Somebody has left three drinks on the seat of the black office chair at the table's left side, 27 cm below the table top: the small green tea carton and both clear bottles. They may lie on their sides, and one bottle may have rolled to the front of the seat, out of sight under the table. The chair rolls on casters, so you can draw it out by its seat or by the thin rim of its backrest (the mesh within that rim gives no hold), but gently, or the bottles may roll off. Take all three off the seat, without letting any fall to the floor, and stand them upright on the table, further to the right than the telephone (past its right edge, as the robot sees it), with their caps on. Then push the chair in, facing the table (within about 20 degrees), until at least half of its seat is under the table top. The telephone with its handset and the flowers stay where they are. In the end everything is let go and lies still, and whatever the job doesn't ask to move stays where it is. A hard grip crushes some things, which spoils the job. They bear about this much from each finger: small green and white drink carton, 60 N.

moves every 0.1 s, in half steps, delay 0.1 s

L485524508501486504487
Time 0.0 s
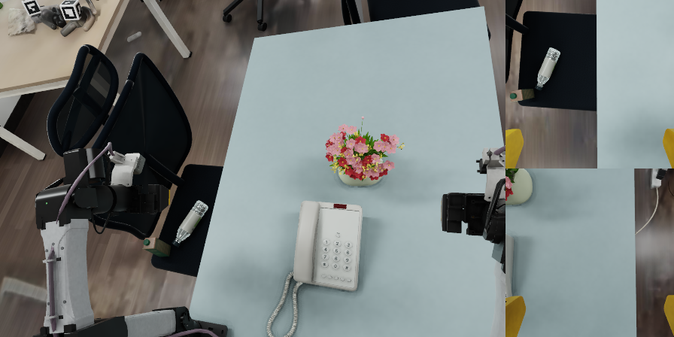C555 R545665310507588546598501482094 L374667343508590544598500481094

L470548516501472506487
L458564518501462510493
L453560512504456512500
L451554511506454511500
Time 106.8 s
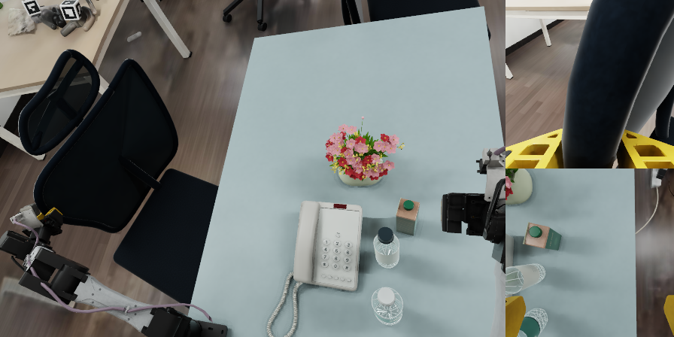C555 R545666310507588546598501482094 L237716372477527594597506522029

L513500510503504490490
L513498510503504490490
L513498510505504491490
L511498509503504492490
L511498509503504492490
L511498511503506492490
L511498511503506492490
L511498509503504492490
L511498511503504492490
L517498510503504492490
L522498511503504492490
L530500512503504492490
L536500513503504492490
L544500514503504492490
L550500516505504491490
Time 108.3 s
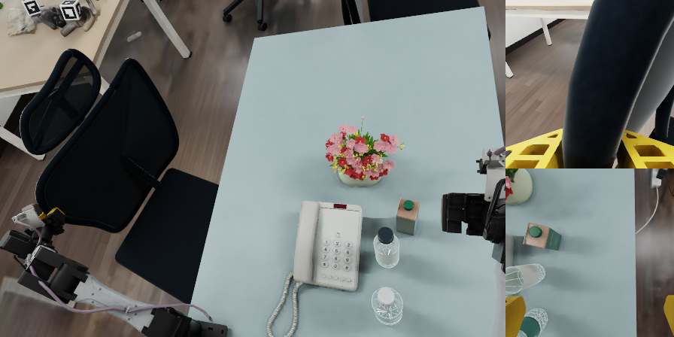C555 R545666310507588546598501482094 L240716372476527593597506523029

L559500516505504491490
L565502520503506492490
L573502521503506492490
L580502522503506492490
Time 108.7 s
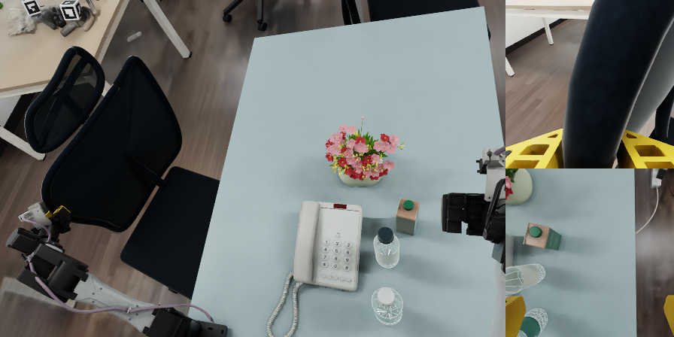C555 R545666310507588546598501482094 L248716373474527593597505525029

L588502523503506492490
L592502524505506491490
L596502524505506491490
L596502524505506491490
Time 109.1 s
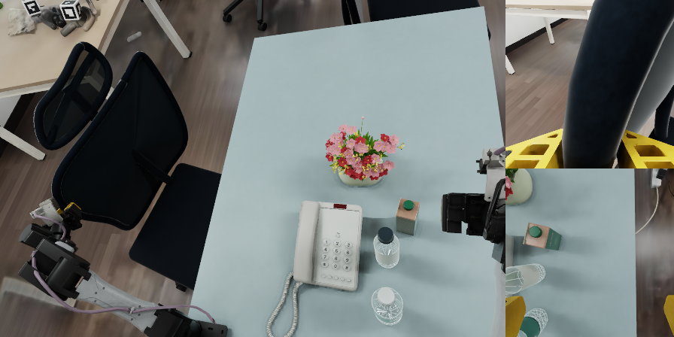C555 R545666310507588546598501482094 L259716375471527592596505528029

L596502524505508491490
L594502522505508491490
L593502520505506491490
L591502516505506491490
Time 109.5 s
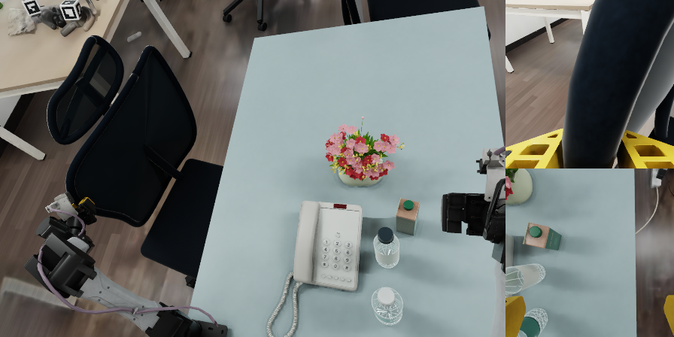C555 R545666310507588546598501482094 L271716377470527592595505530029

L591502514505506491490
L589502514505506491490
L589502514505506491490
L587502517505506493490
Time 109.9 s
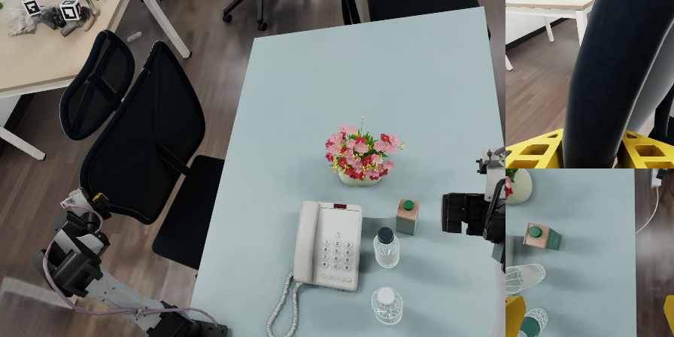C555 R545666310507588546598501482094 L286716379468527591594505532030

L587502517505504493490
L589504516505504491490
L587504517505504491490
L585502517505504491490
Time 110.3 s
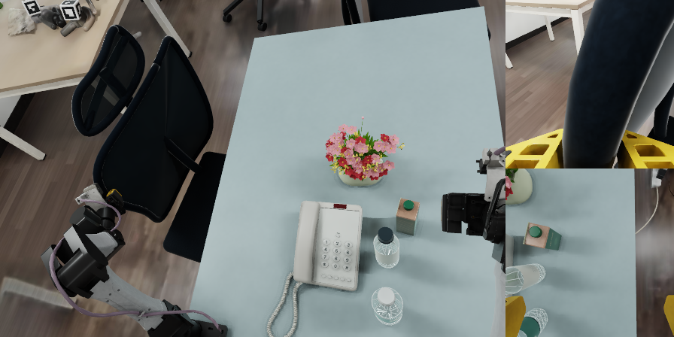C555 R545666310507588546598501482094 L297716380465527590594505534030

L581502516505504493490
L577502514505504493490
L573502515505504493490
L568502513505504493490
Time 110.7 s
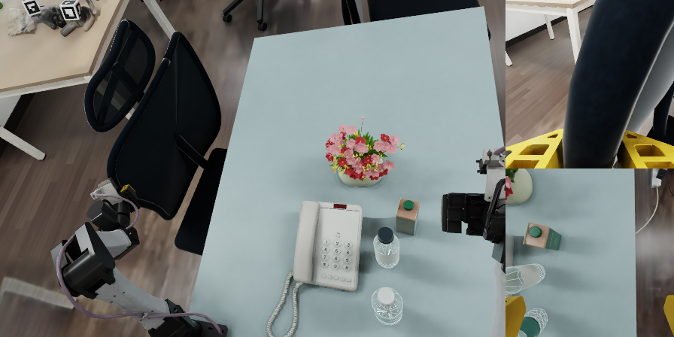C555 R545666310507588546598501482094 L310716381464528589593505537030

L564502514505504493490
L560502512507502493490
L556502513507502493490
L554502513505502493490
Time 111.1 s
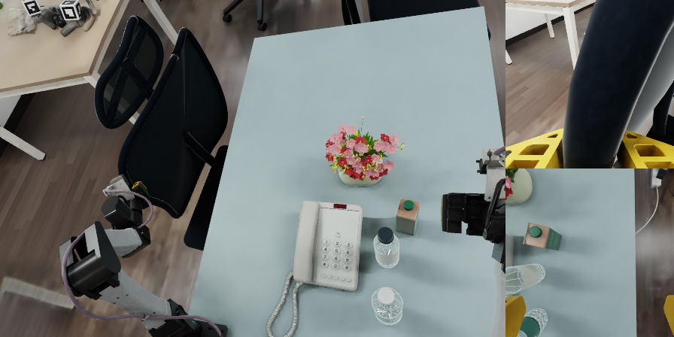C555 R545666310507588546598501482094 L320716382462528588592505538030

L550502514505504493490
L548500514507504495490
L544500512507504495490
L542502513507504495490
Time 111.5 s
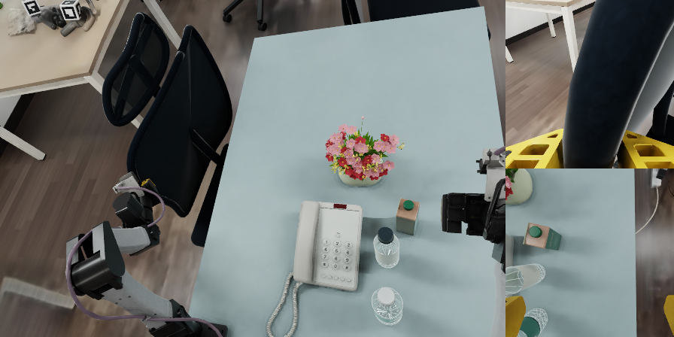C555 R545666310507588546598501482094 L327716383460528587591505540030

L540502513505504495490
L538500513505504495490
L528500512505506495490
L524500513505506495490
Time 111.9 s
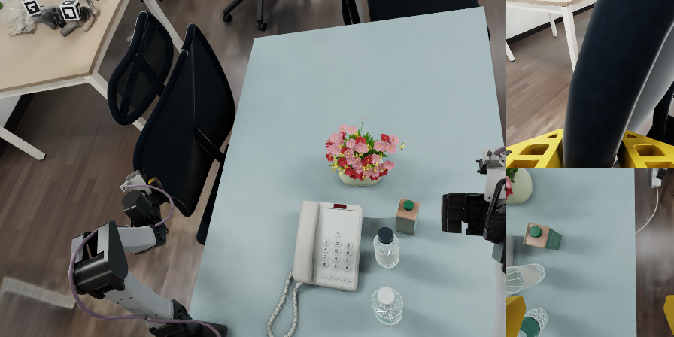C555 R545666310507588546598501482094 L333717384458528587591504542030

L522500513505506495490
L518500514505506495490
L520500514505506495490
L522498513507506495490
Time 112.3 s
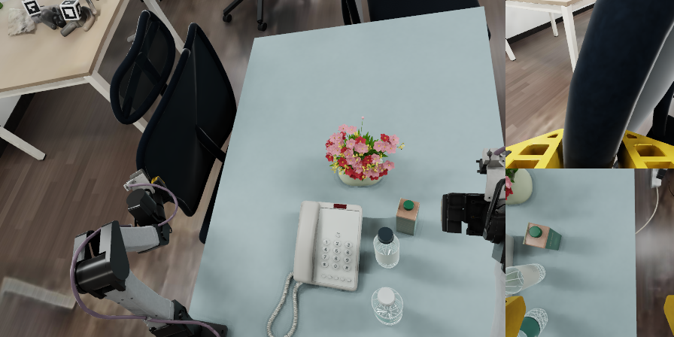C555 R545666310507588546598501482094 L335717384458528586590504543030

L522498513507506495490
L522500513505506495490
L518500516505508495490
L516498514505508495490
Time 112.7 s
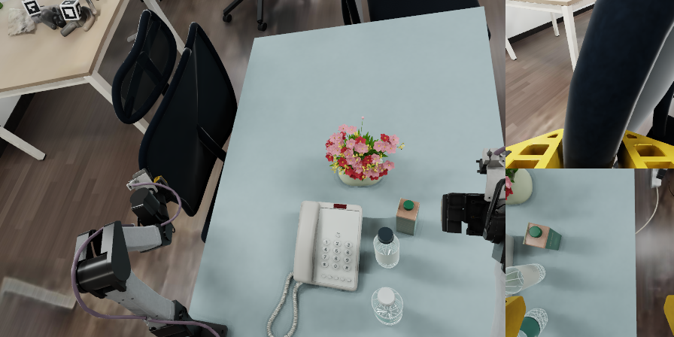C555 R545666310507588546598501482094 L337717384457528586590504544030

L512498515505508495490
L510498515505508495490
L508498515507508495490
L508498515507508495490
L508498515505508495490
L508498515505508495490
L508498515505508495490
L508498515507508495490
L508498515507508495490
L508498515505508495490
L508498515505508495490
L508498515507508495490
L508498515507508495490
L508498515505508495540
L508498515505508495540
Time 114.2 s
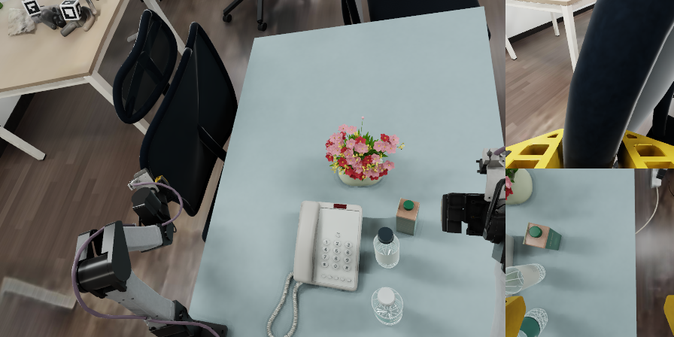C555 R545666310507588546598501482094 L339717384458528586590500544038

L504498514504508501531
L478496505496500519500
L478498503493502525500
L480496503491502525500
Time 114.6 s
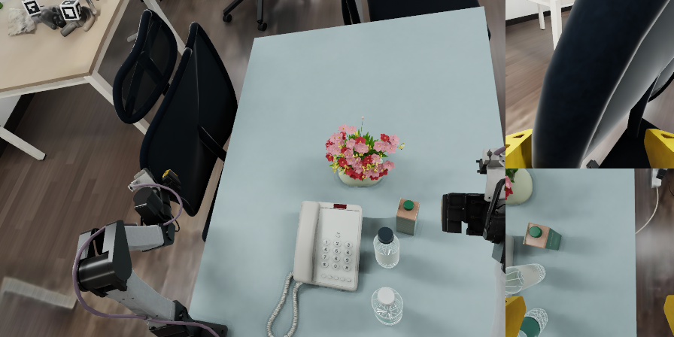C555 R545666310507588546598501482094 L342717386464528589591489541069

L480494501493500527500
L492470471492496527500
L504450439491494525500
L513428414491490523500
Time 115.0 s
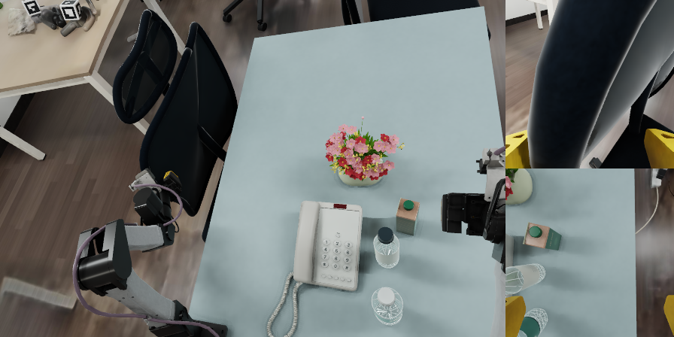C555 R545666310507588546598501482094 L343719382465532588592493539069

L514404409499488524500
L496424438503486524500
L477454461501484524500
L471486476495484521500
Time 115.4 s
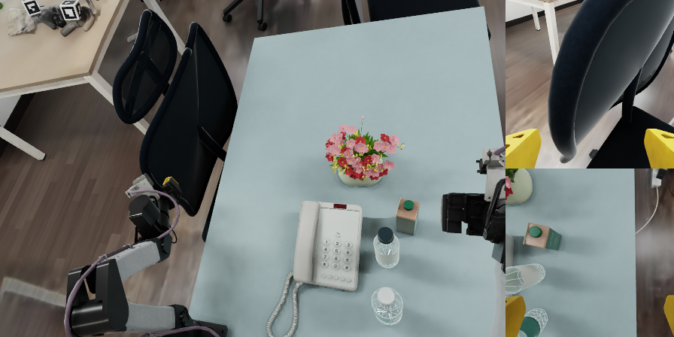C555 R545666310507588546598501482094 L349708374467529590593493537069

L471492478495484521500
L473488479497486521500
L473488479495486521500
L476484485498488518500
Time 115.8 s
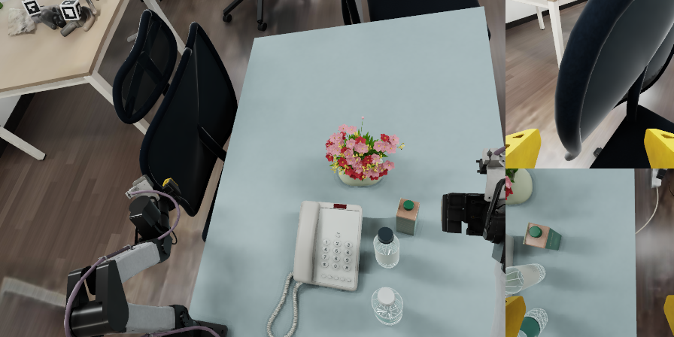C555 R545666310507588546598501482094 L348709373464530588592496539069

L480484488500490514500
L487494492497494508500
L491496495499496504500
L496498499
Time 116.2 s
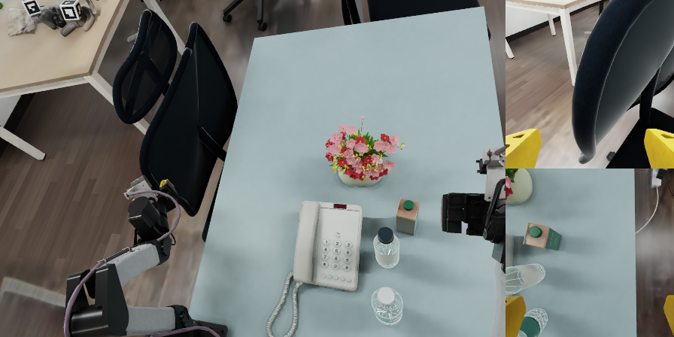C555 R545666310507588546598501482094 L346707371458528587590503542069

hold
hold
hold
hold
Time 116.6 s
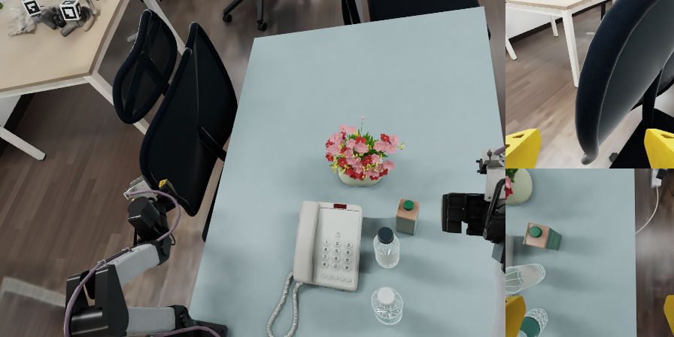C555 R545666310507588546598501482094 L345706371458528586590504543069

hold
hold
hold
hold
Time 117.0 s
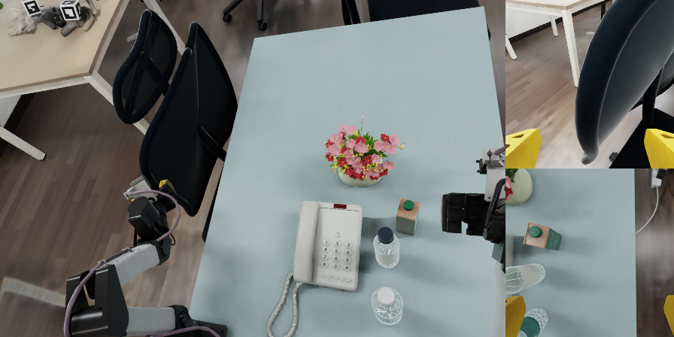C555 R545666310507588546598501482094 L345707371458528586590504543069

hold
hold
hold
hold
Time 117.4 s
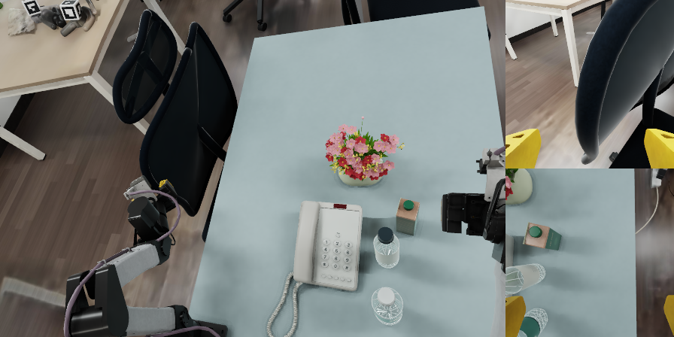C555 R545666310507588546598501482094 L345707371458528586590504543069

hold
hold
hold
hold
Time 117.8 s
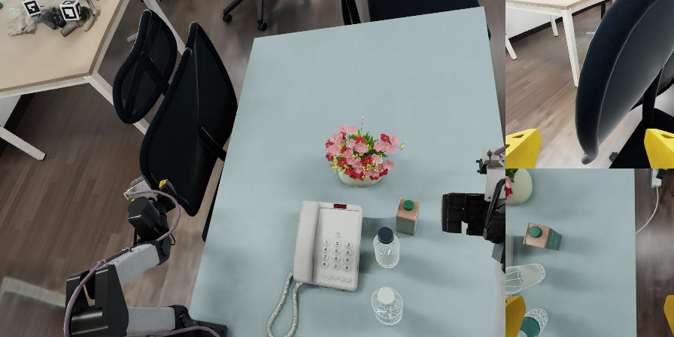C555 R545666310507588546598501482094 L345707371458528586590504543069

done
